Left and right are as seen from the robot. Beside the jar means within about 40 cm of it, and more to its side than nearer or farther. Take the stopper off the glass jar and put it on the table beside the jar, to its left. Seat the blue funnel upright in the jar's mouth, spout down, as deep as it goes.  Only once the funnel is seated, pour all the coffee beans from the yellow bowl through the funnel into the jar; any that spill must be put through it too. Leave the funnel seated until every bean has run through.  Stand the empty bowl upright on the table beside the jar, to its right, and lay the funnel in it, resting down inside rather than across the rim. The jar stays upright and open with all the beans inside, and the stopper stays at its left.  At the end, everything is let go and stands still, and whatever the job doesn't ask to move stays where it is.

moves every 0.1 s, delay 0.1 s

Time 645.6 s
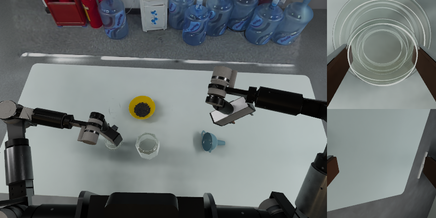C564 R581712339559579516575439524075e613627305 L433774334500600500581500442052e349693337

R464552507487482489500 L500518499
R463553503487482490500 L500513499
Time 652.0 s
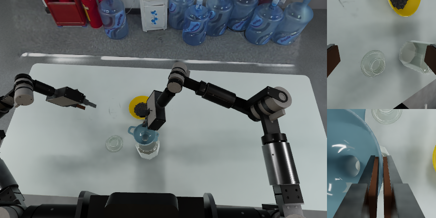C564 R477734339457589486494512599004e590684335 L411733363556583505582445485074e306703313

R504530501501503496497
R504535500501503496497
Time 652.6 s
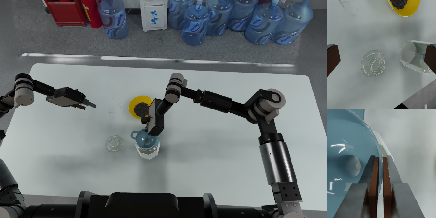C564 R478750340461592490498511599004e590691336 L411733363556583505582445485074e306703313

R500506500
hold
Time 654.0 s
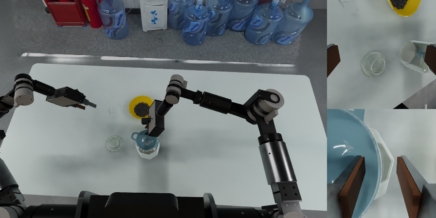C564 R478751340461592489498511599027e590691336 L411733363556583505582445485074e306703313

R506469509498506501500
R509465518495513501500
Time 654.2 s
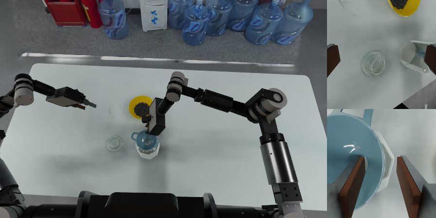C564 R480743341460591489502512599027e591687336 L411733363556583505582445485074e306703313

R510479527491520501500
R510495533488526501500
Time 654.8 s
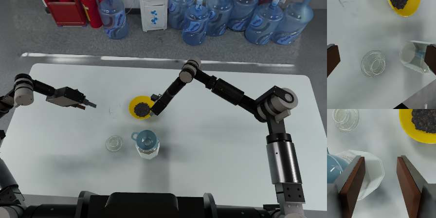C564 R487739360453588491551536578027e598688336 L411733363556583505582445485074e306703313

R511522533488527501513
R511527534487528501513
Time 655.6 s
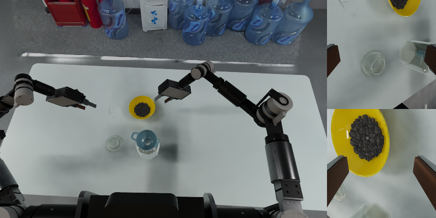C564 R496762388446584500584554504057e603701336 L411733363556583505582445485074e306703313

R501506504498504500500
hold
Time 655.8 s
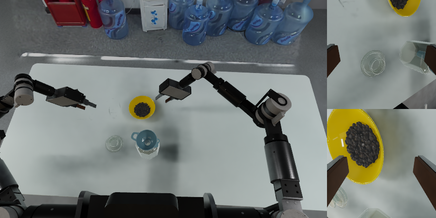C564 R496764389446584501584554498057e602702336 L411733363556583505582445485074e306703313

hold
hold
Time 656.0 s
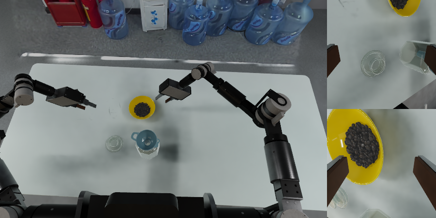C564 R496764389446584501584554498057e602702336 L411733363556583505582445485074e306703313

R495508497
R489517493
R484525489500500500484
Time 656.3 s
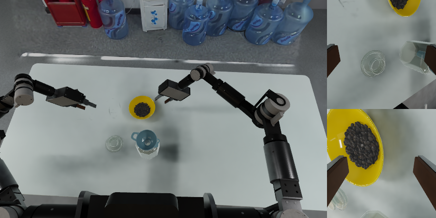C564 R494768388446584501584554498057e601704336 L411733363556583505582445485074e306703313

R481529488500500500484
R484525491500500500484
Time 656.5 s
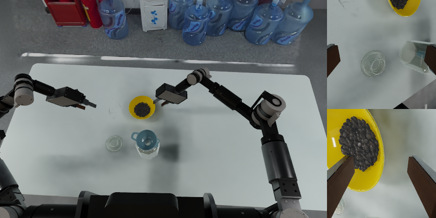C564 R491773387446584501584554498045e599706336 L411733363556583505582445485074e306703313

R487521495500500500488
R489517498500500500489
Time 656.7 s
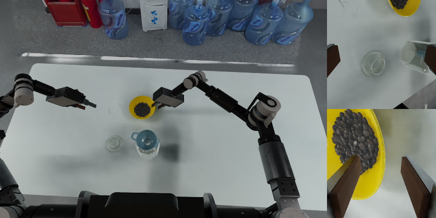C564 R487778385446584502584554498034e597709336 L411733363556583505582445485074e306703313

R491514499500499500492
R495507499500499500473
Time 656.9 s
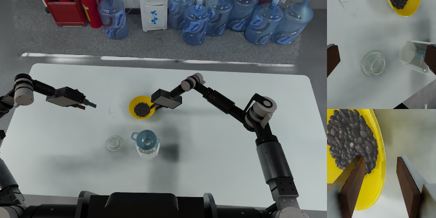C564 R485781385446584501584554498026e595711335 L411733363556583505582445485074e306703313

R498501500500500500474
hold
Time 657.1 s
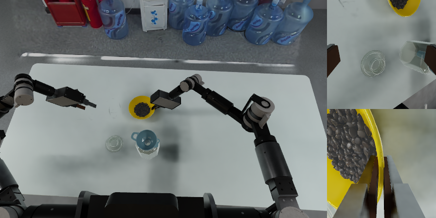C564 R485782385446584501584554499004e593712335 L411733363556583505582445485074e306703313

hold
hold
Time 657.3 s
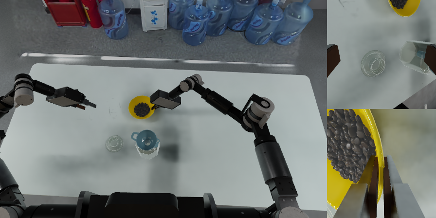C564 R484782385446584501584554499004e593712335 L411733363556583505582445485074e306703313

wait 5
R501491500
R501481499
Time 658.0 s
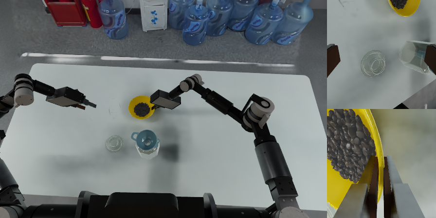C564 R484782385446584501584554499004e593711335 L411733363556583505582445485074e306703313

R500473499500499500497
R500467499500497500497
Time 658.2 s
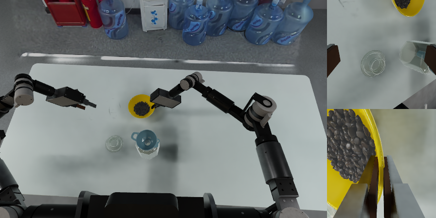C564 R485775384446584501584554499004e594708336 L411733363556583505582445485074e306703313

R501459497500495500497
R501454495500493501497
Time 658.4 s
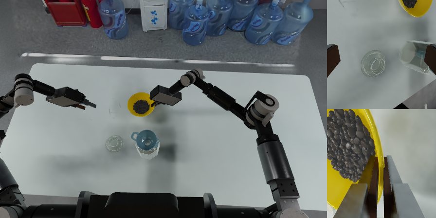C564 R485766383446584498584554502004e594703336 L411733363556583505582445485074e306703313

R501452496501492501497
R502451495501492500497
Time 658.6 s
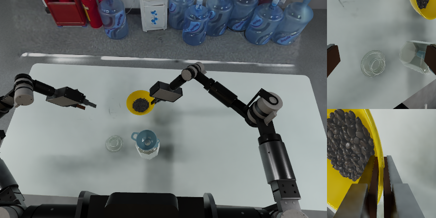C564 R485758382446584496584555506004e593699336 L411733363556583505582445485074e306703313

R503452491503491499497
R505455487505489499497
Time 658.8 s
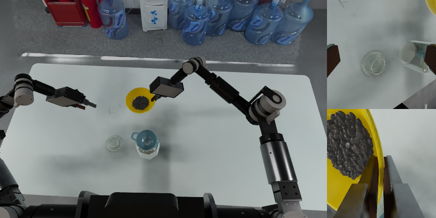C564 R486748381447584493583554512004e593693336 L411733363556583505582445485074e306703313

R509467481509488498497
R513479476513488497497
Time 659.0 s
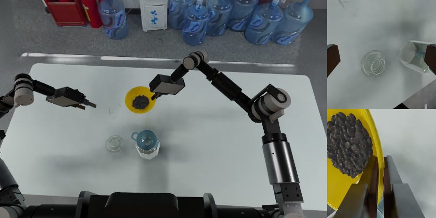C564 R487737376449586493582551525004e596686336 L411733363556583505582445485074e306703313

R516489473514488496497
R516496473515488496497
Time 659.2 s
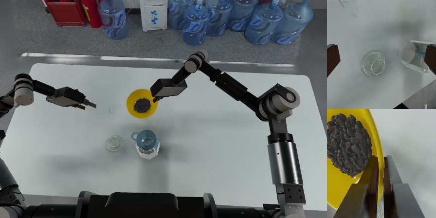C564 R490735371451587497581547535004e600683335 L411733363556583505582445485074e306703313

R515497475516490496497
R513497477516492496497
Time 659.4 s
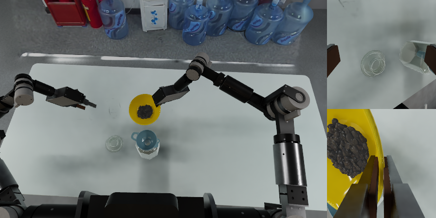C564 R493734365454589503579539548004e605679334 L411733363556583505582445485074e306703313

R508494483516495497497
R503492488515498498497
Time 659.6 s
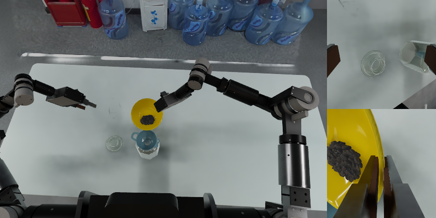C564 R495733359457589515577528557004e609673332 L411733363556583505582445485074e306703313

R501491490515499498497e503469490
R500490491516499498497e499466489
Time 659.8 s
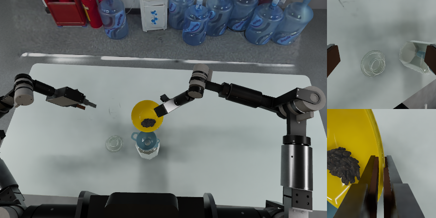C564 R495731357458587525577520560004e610667330 L411733363556583505582445485074e306703313

R500491491515500498497
R500493491514500498497
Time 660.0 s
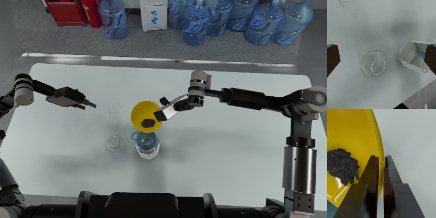C564 R495729355459584535577512562004e609660328 L411733363556583505582445485074e306703313

R500493491513499498497
R499493490513499498497
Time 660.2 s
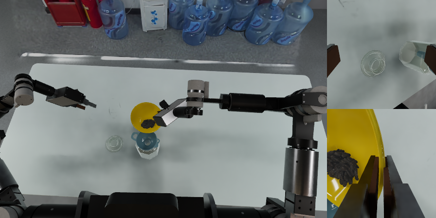C564 R495727353460581543577504563004e608655326 L411733363556583505582445485074e306703313

R499495492510500499497
R500496495507500499497
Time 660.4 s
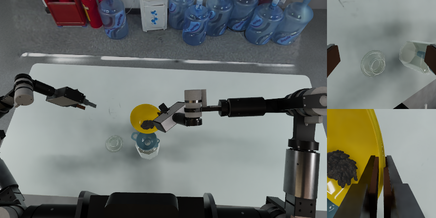C564 R495726352461578550577498563004e606652325 L411733363556583505582445485074e306703313

R500498498503500499497
hold
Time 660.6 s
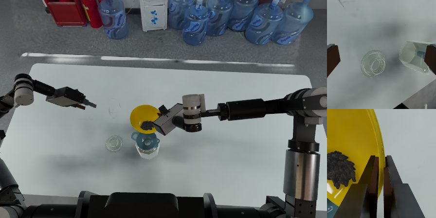C564 R495726351462576552577496563004e605650324 L411733363556583505582445485074e306703313

hold
hold
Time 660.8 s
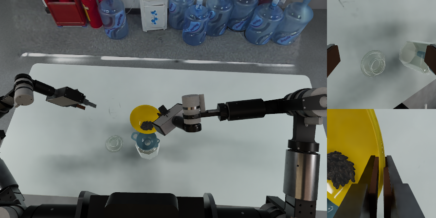C564 R495726351462577552577496563004e605650324 L411733363556583505582445485074e306703313

hold
hold
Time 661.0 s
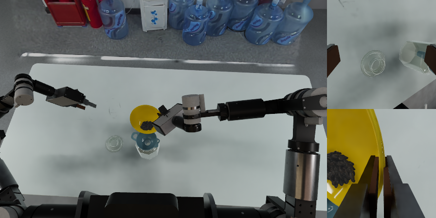C564 R495726351462577552577496563004e605650324 L411733363556583505582445485074e306703313

R501499497503499499497
R501497495506499497497
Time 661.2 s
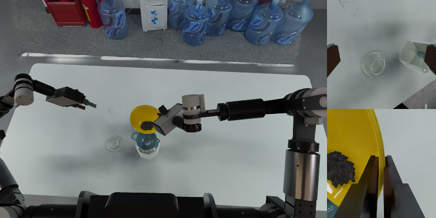C564 R495725351462576552577495563004e604650324 L411733363556583505582445485074e306703313

R500495493508500495497
R500493491510499494497
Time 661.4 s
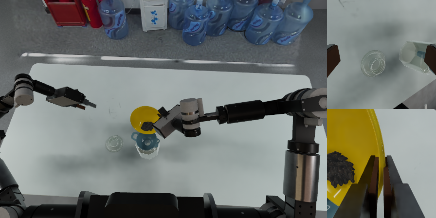C564 R495725350464574556577489563004e602647322 L411733363556583505582445485074e306703313

R500493490510498495497
R500494491509499496497
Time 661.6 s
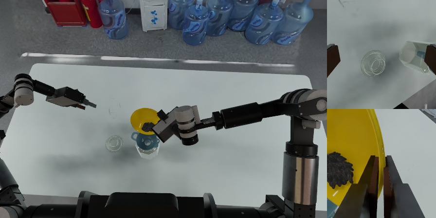C564 R495723347467571563575479563004e596642320 L411733363556583505582445485074e306703313

R499496492508500497497
R499496493507500498497
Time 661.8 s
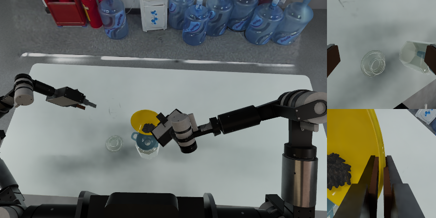C564 R495722346469568566574474562004e594640318 L411733363556583505582445485074e306703313

R500497494506499499497
R499498495505499500497e489488490
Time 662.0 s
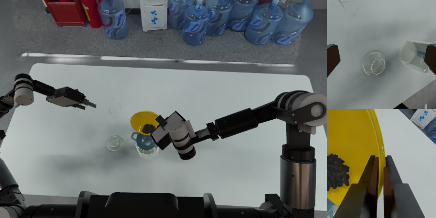C564 R495721344469564570574469560004e590637316 L411733363556583505582445485074e306703313

R499499496504500500497e489488490
R500498497504500499497
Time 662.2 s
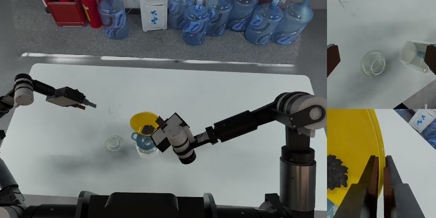C564 R495721343469563572574468560004e588635314 L411733363556583505582445485074e306703313

R500499497503500499497
R500499497503500500497
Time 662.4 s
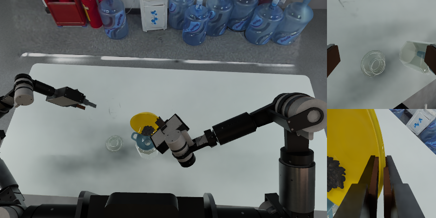C564 R495720343470560574573465559004e586634313 L411733363556583505582445485074e306703313

R500499496503500500497
R500499496503500500497
